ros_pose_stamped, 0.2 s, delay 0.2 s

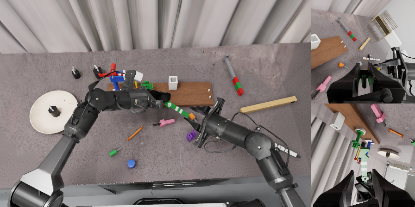R 282 -110 211, 60 65 -47, -80 50 -33, 32. L 328 -29 241, 26 -87 -42, -57 -49 66, 13. Camera 2 9 852, 45 -1 -89, -3 -100 0
right_pose: {position: {x: 0.2819, y: -0.1101, z: 0.2111}, orientation: {x: -0.485, y: 0.706, z: 0.115, w: 0.504}}
right_gripper: {position: 0.0316}
left_pose: {position: {x: 0.3283, y: -0.0291, z: 0.2410}, orientation: {x: 0.820, y: -0.195, z: 0.269, w: 0.467}}
left_gripper: {position: 0.0127}

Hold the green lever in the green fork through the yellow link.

right_pose: {position: {x: 0.2856, y: -0.1054, z: 0.2060}, orientation: {x: -0.487, y: 0.705, z: 0.116, w: 0.502}}
right_gripper: {position: 0.0320}
left_gripper: {position: 0.0000}
